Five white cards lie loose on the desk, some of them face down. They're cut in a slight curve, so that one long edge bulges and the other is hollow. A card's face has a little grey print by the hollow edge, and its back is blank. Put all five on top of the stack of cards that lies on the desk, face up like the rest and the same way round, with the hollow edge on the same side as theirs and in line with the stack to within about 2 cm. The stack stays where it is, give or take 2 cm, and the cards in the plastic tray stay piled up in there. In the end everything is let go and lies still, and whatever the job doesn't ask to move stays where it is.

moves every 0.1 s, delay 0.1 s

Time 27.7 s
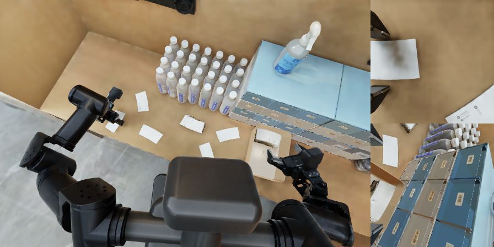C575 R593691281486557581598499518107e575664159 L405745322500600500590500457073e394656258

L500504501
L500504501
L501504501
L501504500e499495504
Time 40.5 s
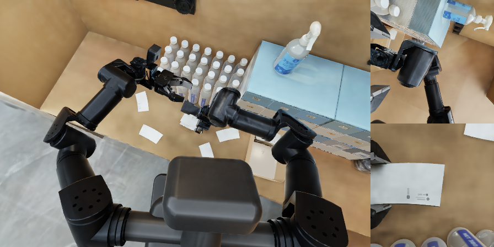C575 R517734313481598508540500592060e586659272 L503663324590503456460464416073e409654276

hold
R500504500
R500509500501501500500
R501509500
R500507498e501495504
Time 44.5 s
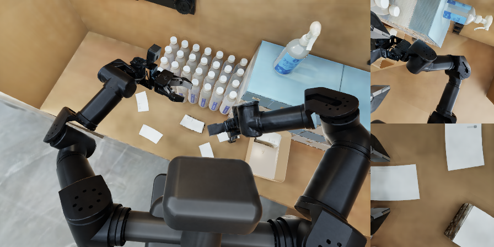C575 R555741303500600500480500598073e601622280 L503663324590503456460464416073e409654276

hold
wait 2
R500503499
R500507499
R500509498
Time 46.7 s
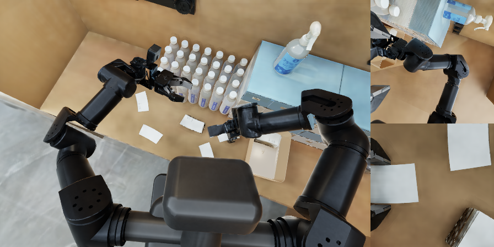C575 R555744303500600500479500598062e600624280 L503663324590503456460464416073e409654276

R501498500500500499494
R501489500501500499494
R500483500500500500494
R493477505506496503504
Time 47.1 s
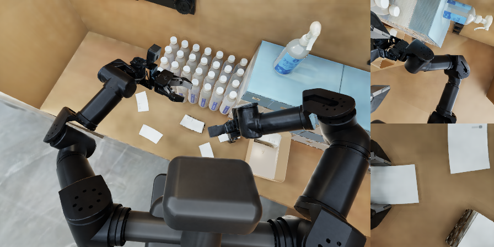C575 R556742302500600500479500598061e601622280 L503663324590503456460464416073e409654276

R487472508511491506500
R484470507513489507500
R485471508513490506500
R485471507513490506500
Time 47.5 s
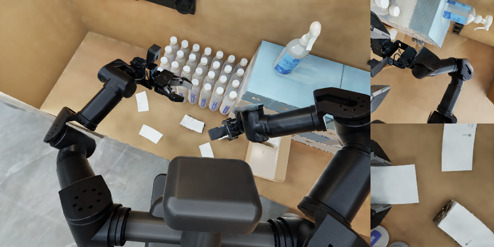C575 R549730305490598517466481592060e606615277 L503663324590503456460464416073e409654276

R485471507513489506500
R486471507513489506500
R485471507513490507500
R486471507512490507500
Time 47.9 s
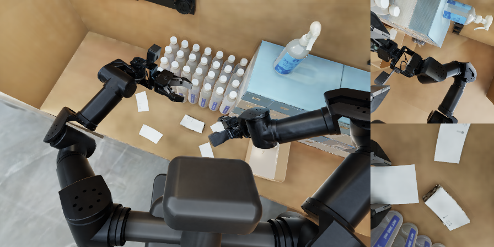C575 R543720308479593531456463582060e609609274 L503663324590503456460464416073e409654276

R486471507512490506500
R486471508513490506500
R485472507513489506500
R486472507513490506500
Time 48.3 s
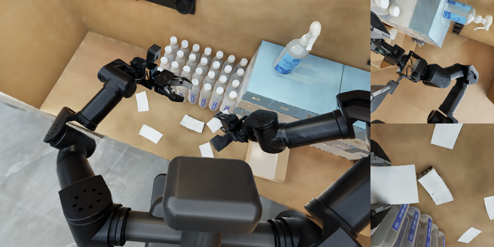C575 R537709311465583543449445566060e613604270 L503663324590503456460464416073e409654276

R486472507513490506500
R486472507513490506500
R486472507513490506500
R486472507513490506500
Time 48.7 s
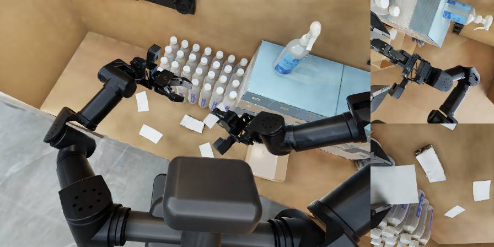C575 R530697314451571551446429546060e615600267 L503663324590503456460464416073e409654276

R486472507513489506500
R489478506510492505500
R494484507507495504500
R497492505504497502500
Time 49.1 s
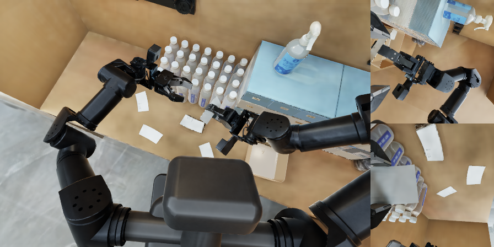C575 R524687316438558554448419527060e616597265 L503663324590503456460464416073e409654276

R500498504
R499501503
R498502503
R500500500
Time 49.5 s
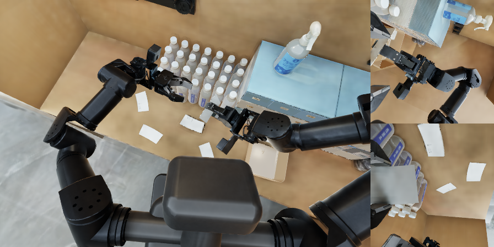C575 R524686317437556554448418524060e616596265 L503663324590503456460464416073e409654276

R500500500
hold
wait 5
R499498501501499501500 L501502498497501500507
R498496502502498501500 L502503497493502501507
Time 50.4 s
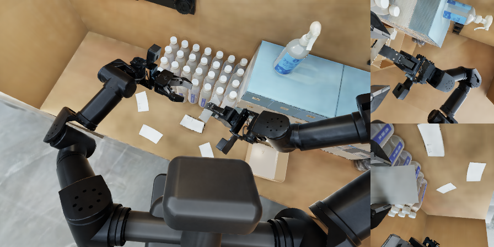C575 R523686317437555554448418523060e616597265 L502663324590503456460463416074e409654276

R497493503504497502500 L505506494486503502505
R496491504505496502500 L507507492483504502500
R496491503505496502500 L507509492482505502500
R496490504505496502500 L508509492481505502500
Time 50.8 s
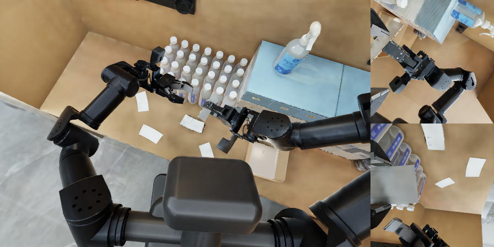C575 R521682318432549554450415515060e616596265 L504666321588495452458444429079e412655278

R496490503505496502500 L508509493481505502500
R496490504505496502500 L508509492482505502500
R495490504505496503500 L507509493482505503500
R495490504505496503500 L507509492481505503500
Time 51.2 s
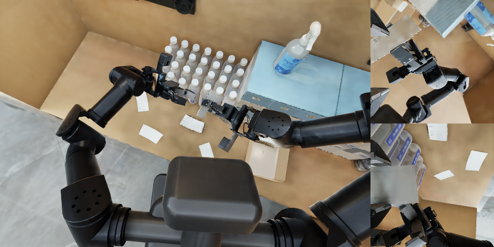C575 R519679319427544553452412507060e616596265 L506669318585486449456428447079e417656280

R496491503505496502500 L508508493481505502500
R495490503505496502500 L508509492482505502500
R495490504505496502500 L508509492482505503500
R495490504505496502500 L507509492481505503500
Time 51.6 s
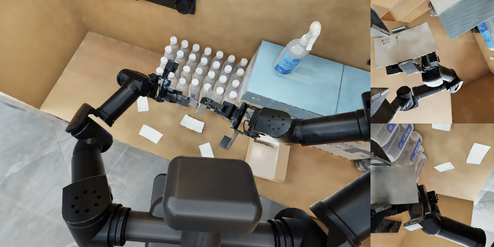C575 R517675320422537551456410497060e615595265 L509673315582474449457414474079e424657282

R496491503505496502500 L506507494485504502500
R497493503504497502500 L506506496489503501500
R494499505 L504502498495502500500
R490503506 L502501498
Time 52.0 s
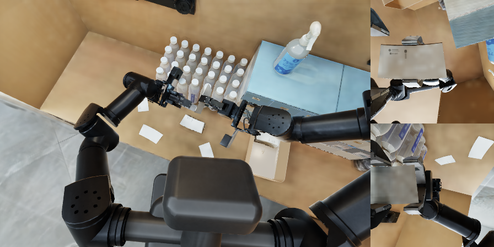C575 R515672321420532550458410491060e615595266 L510675313580468450457410490079e428658283

R488505506
R488505507
R492504505 L501500499500500500491
R496503503 L501500499500500500491
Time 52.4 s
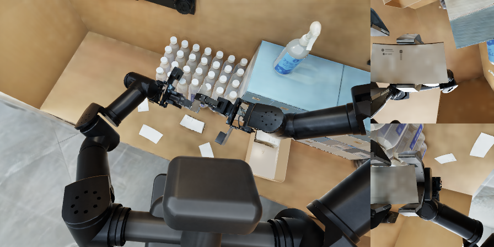C575 R511673324419532550458410490060e611597270 L510675313580467450457410491077e428658283

R499502501 L501500500500500500477
L500501500500500500482
L500501500500500500488
L501501500500500500495e498496502
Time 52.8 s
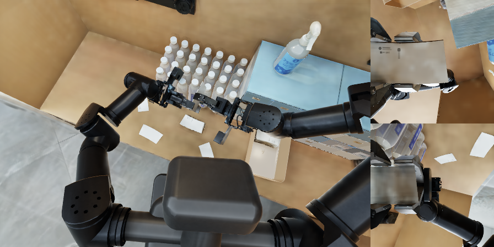C575 R510674324420532550458410491060e611597270 L510675313580467450457410491059e428658284

R500499500500500500514 L501501500500500500495e498496502
R500499500500500500506 L500501500500500501495
R501497499500500500510 L499498500500500501505
R502495499500500500505 L499495501
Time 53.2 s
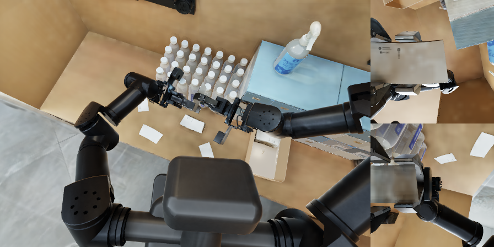C575 R510674324420532550458410491068e611597270 L511675313580468450458410491059e428657284

R509484495 L496488503
R516475491 L494481504
R519468491 L493477505
R519467491 L493477505
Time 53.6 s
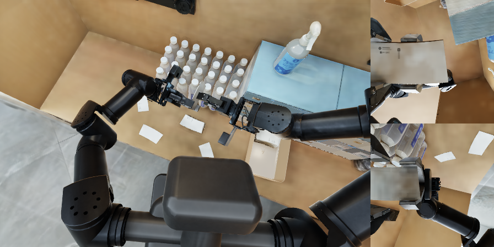C575 R514667322419532549458410491072e615593264 L509671314580468450458410491059e426656284

R519467491 L493477505
R519466491 L493477505
R512478496 L496486503
R505490500 L498494502
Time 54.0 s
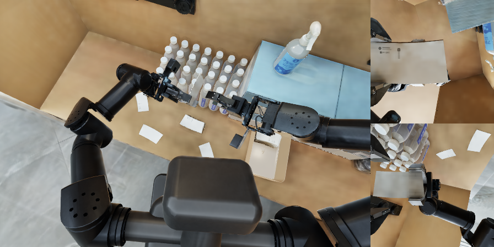C575 R520656318419532550458410491072e622588252 L507663315580468450458410491059e423653285

hold
hold
hold
hold
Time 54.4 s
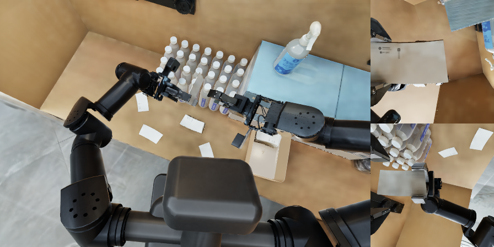C575 R521654318420532550458410491072e623587250 L507662315580468450458410491059e423652285

hold
hold
hold
L503505497502501502500e501500501
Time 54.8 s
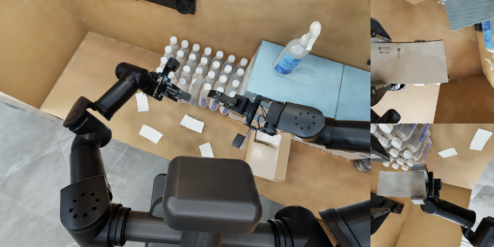C575 R521654318420532550458410491072e623587250 L506662315580468450458410491059e423652285

L510518489506504508500e503498502
L517537478513508516500e506496505
L520555470520513523500e509493508
L516569467526517527500e512491510
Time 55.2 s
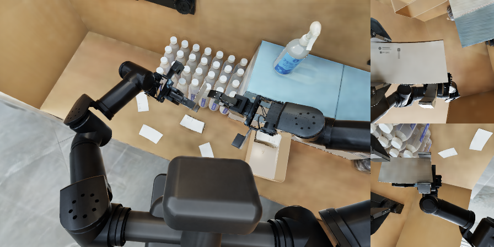C575 R521654318420532550458410491072e623587250 L510673310580489441473406480059e424651287

L508578470532520529500e513489511
L496582478537522530500e513487511
L484579490540524529500e513486511
L477571504542526525500e513485510
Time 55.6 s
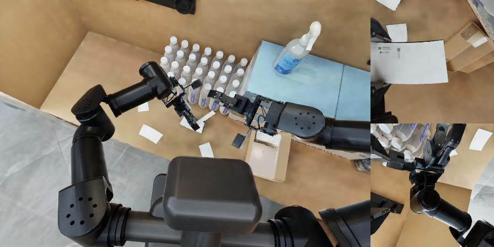C575 R521654318420532550458410491072e623587250 L510711301548559435502426433059e429646291

L476559517542528521500e513484510
L477545525540529517500e512484509
L483531529537528513500e510485508
L489520528532525509500e508486506
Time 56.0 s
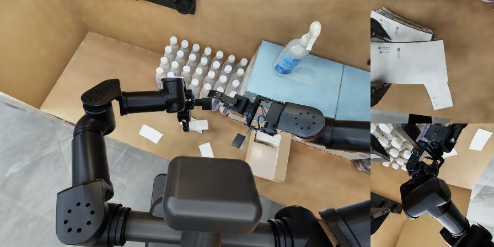C575 R521654318420532550458410491072e623587250 L500731313510596473482475405059e434640294

L495511522525522506500e507488505
L498506516518517504500e506491504
L500503508510511503500e504495502
L501500502504505501500e503498501
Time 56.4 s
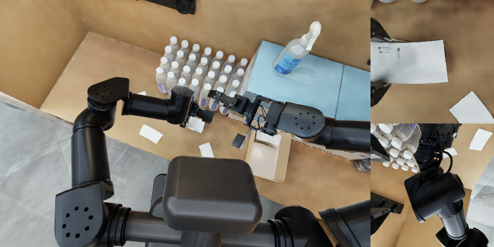C575 R521654318420532550458410491072e623587250 L499734320501600498462499407059e435636296

L502500499
hold
hold
hold
